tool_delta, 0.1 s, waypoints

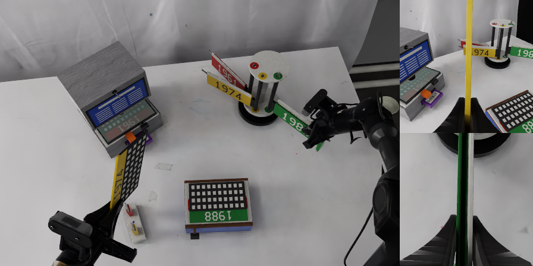R 283 846 465, -36 87 33, 70 2 71, 11. L -177 644 190, 39 29 87, 91 3 -42, 4. Camera 944, -2 88 47, 100 2 0

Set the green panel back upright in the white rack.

R499499495498495501489 L500499500499500500496
